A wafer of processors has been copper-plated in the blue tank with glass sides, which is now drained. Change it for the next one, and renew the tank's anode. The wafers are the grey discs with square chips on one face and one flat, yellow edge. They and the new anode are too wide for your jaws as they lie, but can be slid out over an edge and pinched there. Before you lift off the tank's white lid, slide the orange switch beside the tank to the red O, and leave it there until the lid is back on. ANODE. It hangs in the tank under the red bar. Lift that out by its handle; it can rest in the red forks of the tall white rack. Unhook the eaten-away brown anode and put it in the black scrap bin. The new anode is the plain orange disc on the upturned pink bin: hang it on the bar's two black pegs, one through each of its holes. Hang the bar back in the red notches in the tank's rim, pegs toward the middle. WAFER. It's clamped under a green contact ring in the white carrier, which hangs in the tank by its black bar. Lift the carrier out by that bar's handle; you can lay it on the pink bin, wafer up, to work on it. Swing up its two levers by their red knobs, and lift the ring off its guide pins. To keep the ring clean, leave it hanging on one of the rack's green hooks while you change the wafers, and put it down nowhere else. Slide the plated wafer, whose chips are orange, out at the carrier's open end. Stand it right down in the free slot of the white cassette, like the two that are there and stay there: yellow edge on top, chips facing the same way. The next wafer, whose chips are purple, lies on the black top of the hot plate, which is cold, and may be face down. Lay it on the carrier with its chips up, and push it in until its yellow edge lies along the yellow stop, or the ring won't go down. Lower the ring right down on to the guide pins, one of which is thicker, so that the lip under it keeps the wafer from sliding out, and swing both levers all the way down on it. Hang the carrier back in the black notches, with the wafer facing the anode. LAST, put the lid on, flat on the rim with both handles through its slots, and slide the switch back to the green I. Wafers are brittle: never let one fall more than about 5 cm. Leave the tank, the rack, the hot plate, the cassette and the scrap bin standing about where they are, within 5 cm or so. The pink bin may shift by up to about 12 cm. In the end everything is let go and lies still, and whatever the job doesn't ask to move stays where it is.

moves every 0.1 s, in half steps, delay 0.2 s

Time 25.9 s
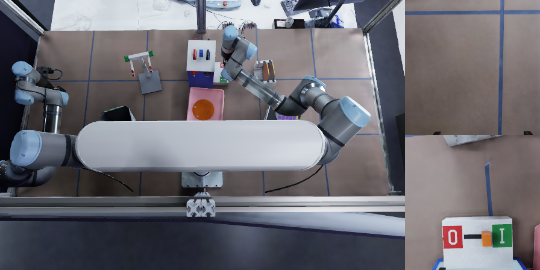C578 R524858443499600499493499400088 L272846382497600493600503502088

hold
hold
R500496500
R500496500
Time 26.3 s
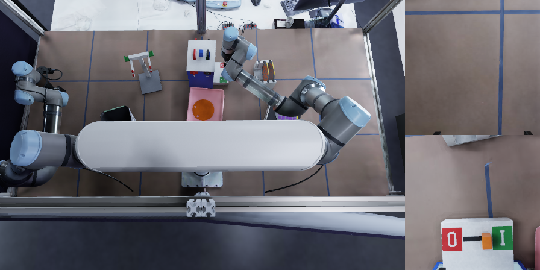C578 R525859443499600499493499400088 L272846382497600493600503502088

R498496500
R498496500
R498496502
R498496502
R498496502
hold
R500538500500498500500
R502616494502494498500
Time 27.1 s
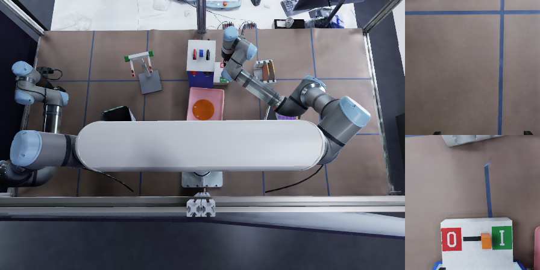C578 R525859442499600499493499400088 L272846382497600493600503502088

R504656488502492498500
R503646484500494496500
R505608486
R506566488
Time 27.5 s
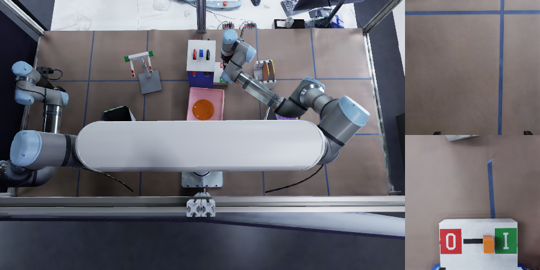C578 R524868443499600500495500400088 L272846382497600493600503502088

R504538492
R504524494
R504514494
R502506496
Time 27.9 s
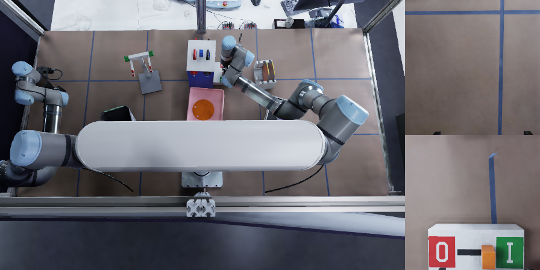C578 R524877442500600500497500400088 L272846382497600493600503502088

hold
hold
R500494502
R500494502
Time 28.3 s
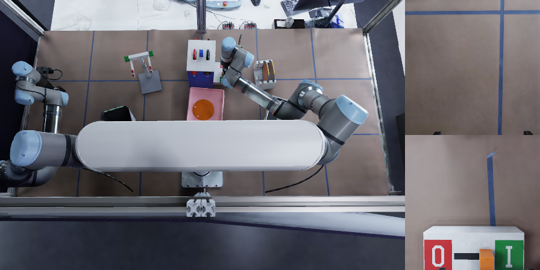C578 R525879441501600499496499400088 L272846382497600493600503502088

R500494502
R498494502
R498496502
R500496504
R500498504
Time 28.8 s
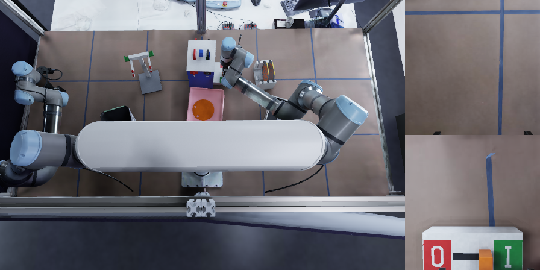C578 R525879441501600499496499400088 L272846382497600493600503502088

hold
hold
hold
hold
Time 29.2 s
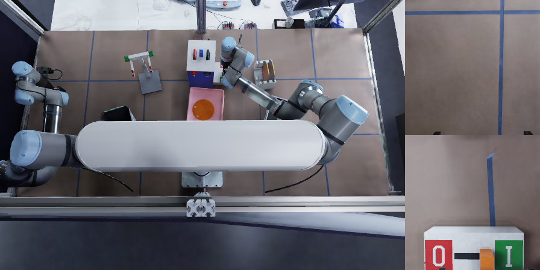C578 R525879441501600499496499400088 L272846382497600493600503502088

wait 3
R498512500500500500468
R496524502500500500468
R494528502502500500468
R494536500
R494540498500500500481
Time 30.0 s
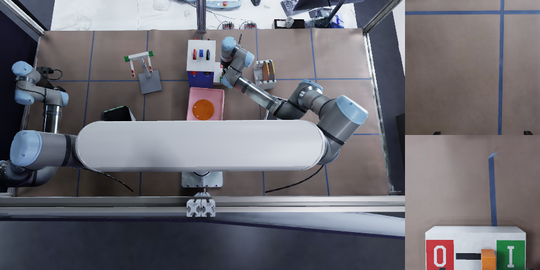C578 R525879442501600499496499400081 L272846382497600493600503502088

R496544498
R496546498
R496536506
R499526516
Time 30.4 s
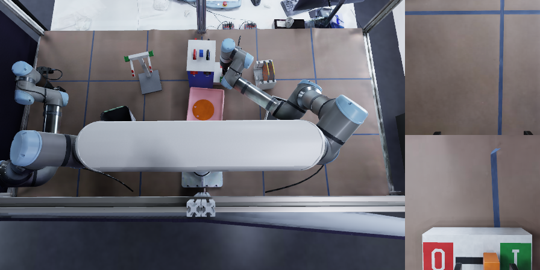C578 R524884442501600500496500400056 L272846382497600493600503502088

R499516522
R499510524
R499504526
R501500528
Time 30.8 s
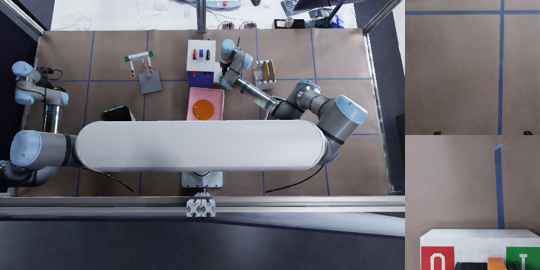C578 R524887443501600500496500400056 L272846382497600493600503502088

R501500526
R501498526
R501498526
R501498526
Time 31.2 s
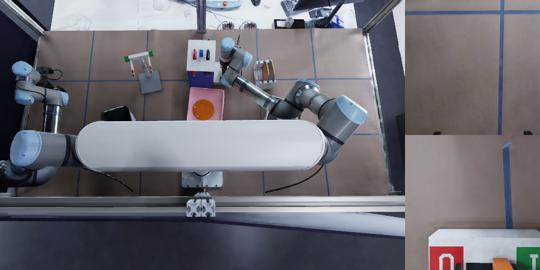C578 R524888446501600499496499400056 L272846382497600493600503502088

R501498526
R501498526
R501498528
R501498528
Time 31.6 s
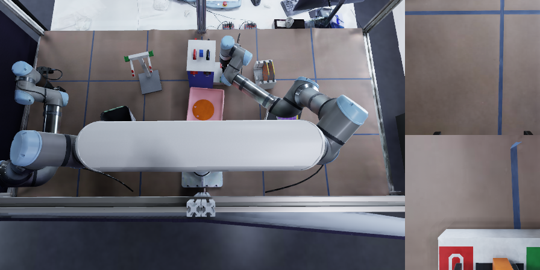C578 R524888449501600499496499400056 L272846382497600493600503502088

R501498528
R501498526
R501498520
R501498514
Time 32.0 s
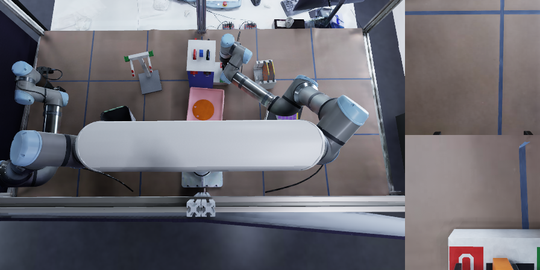C578 R524888453501600499496499400056 L272846382497600493600503502088

R500494500
R500488492
R500476490
R502466488
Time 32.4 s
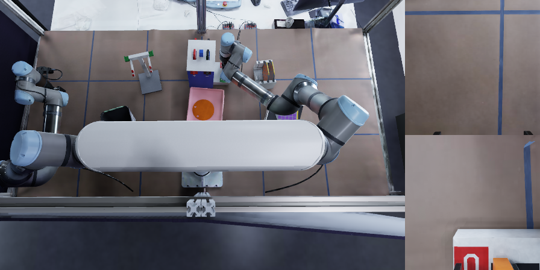C578 R524888454501600499496499400056 L272846382497600493600503502088

R504464490
R504458494
R504456496
R504458496
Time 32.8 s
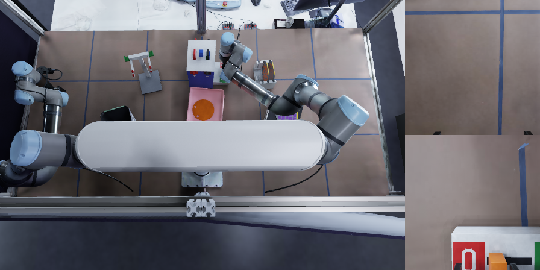C578 R524884453500600500496500400056 L272846382497600493600503502088

R504468498
R504478498
R504488498
R504494498
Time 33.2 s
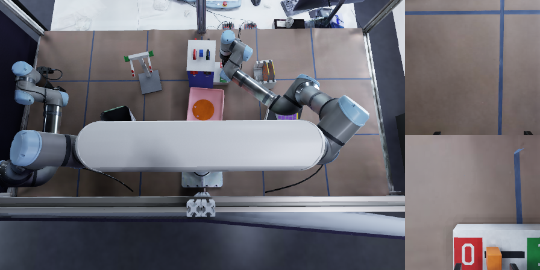C578 R524880452500600500496500400056 L272846382497600493600503502088

R502498498
R502498500
hold
hold
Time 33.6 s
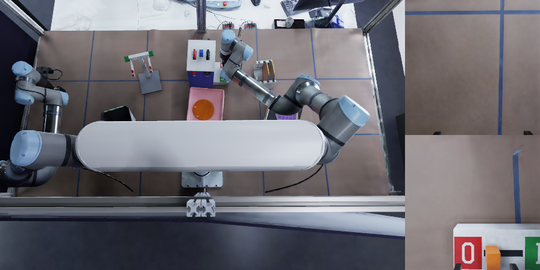C578 R524879452500600500496500400056 L272846382497600493600503502088

R496474506504500504500
R485402523510500510500
R473306537521498517500
R468214541529498525500
R473250533525498521500
R481216521529498523500
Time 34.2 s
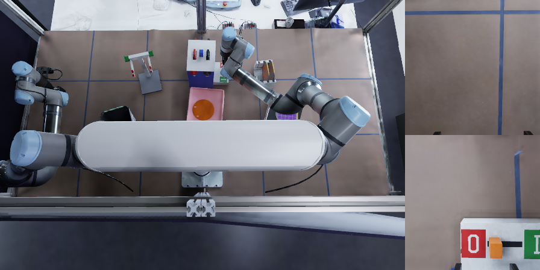C578 R523868455497600503497503400056 L272846382497600493600503502088

R488292508521498517500
R494284498523498517500
R498318492521498513500
R500364492514498509500
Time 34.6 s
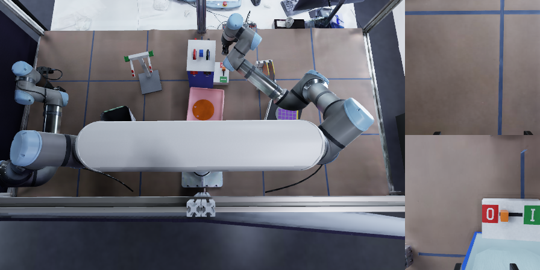C578 R520837458488598514497514401056 L272846382497600493600503502088

R500412494510500508500
R500452496506500504500
R500476498
R500490500
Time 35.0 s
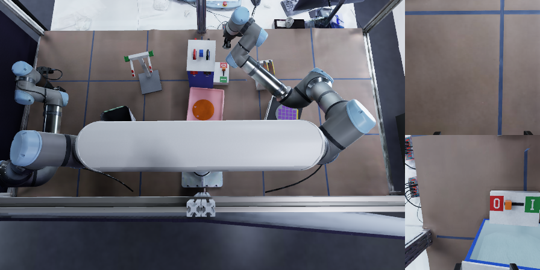C578 R520819457483596521497521402056 L272846382497600493600503502088

R500496500
hold
hold
R480508499496500498500
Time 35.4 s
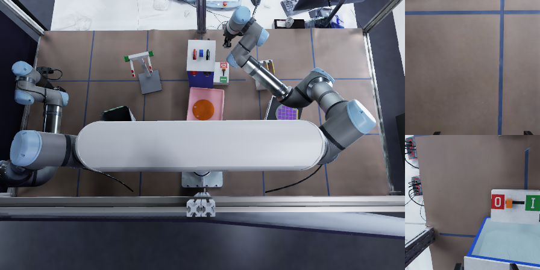C578 R520817457482596522496522402056 L272846382497600493600503502088

R430522491486502491500
R365536473473502481500
R306542445463502471500
R283536422459502468500
R307524419463500469500
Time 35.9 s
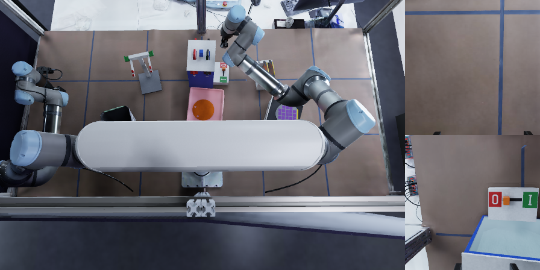C578 R513818457486597518496517402056 L272846382497600493600503502088

R359512433473500479500
R412506453483498487500
R451502470490498492500
R473502483494498496500
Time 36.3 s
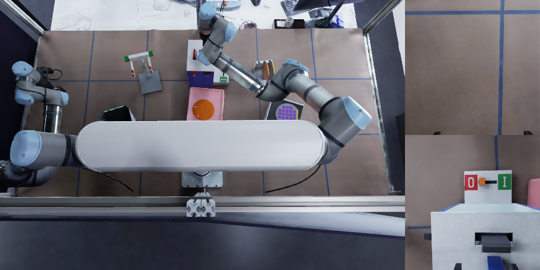C578 R491822449498600503496503400056 L272846382497600493600503502088

R486502489
R490502492
R492502494
R496502496
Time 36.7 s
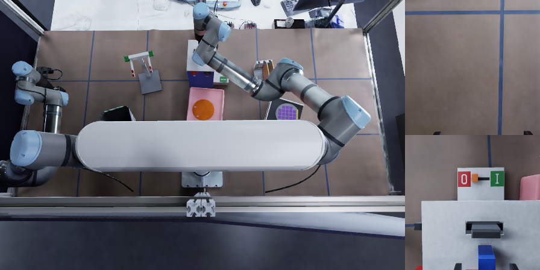C578 R487822446500600500496500400056 L272846382497600493600503502088

hold
hold
hold
hold
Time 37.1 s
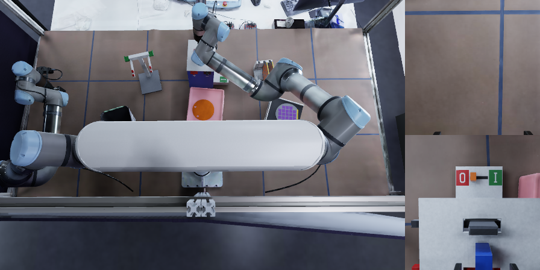C578 R487822446500600499497499400056 L272846382497600493600503502088

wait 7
R500522502
R498566502
R498588502
R496584498
R496562496
R498538496
R498522496
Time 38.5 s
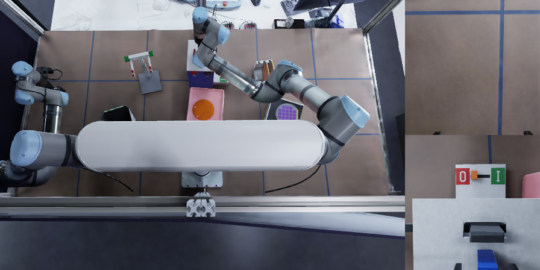C578 R487830446500600500497500400056 L272846382497600493600503502088

R498512496
R498506496
hold
hold
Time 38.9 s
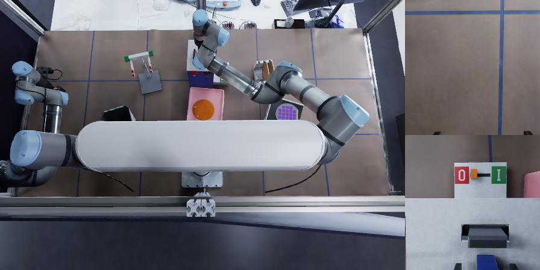C578 R487833446500600500497500400056 L272846382497600493600503502088

hold
hold
R500498500500500500460
R500498502502500500460
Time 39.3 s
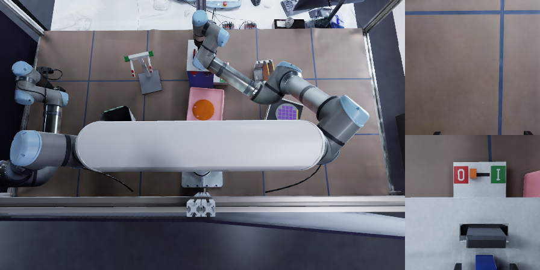C578 R486834446500600499497499400056 L272846382497600493600503502088

R500498502502500500460
hold
R498498500500500500460
R498500500500500500474
